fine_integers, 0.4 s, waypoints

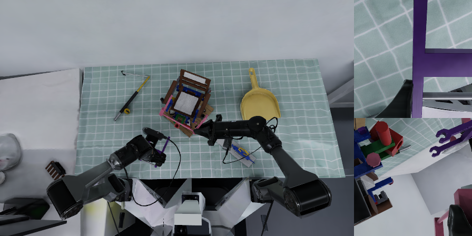R 213 -37 224, 10 89 -44, -85 31 43, 14. L 127 159 131, 0 2 -100, -42 -91 -2, 80. Camera 0 -11 1062, 30 6 -95, 1 -100 -6
21309,-3721,22362,-10438,19990,11682,1373,12698,15938,13088,-30480,6629,16,7953

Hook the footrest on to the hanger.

21114,-2453,16945,-8870,21686,12425,0,12566,15509,13740,-30624,6696,-9,3922
